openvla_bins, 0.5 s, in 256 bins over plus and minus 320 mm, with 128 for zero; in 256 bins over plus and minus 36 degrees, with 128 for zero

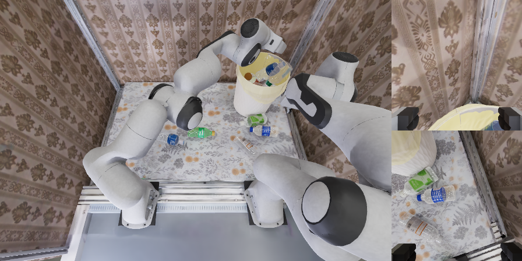R 452 -73 768, 4 51 86, 94 27 -20, 78. L 364 -440 895, 58 -20 79, 71 61 -36, 77. Camera 952, -3 -49 -87

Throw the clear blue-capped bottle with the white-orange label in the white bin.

104 133 146 113 102 81 255 96 132 112 128 128 128 254
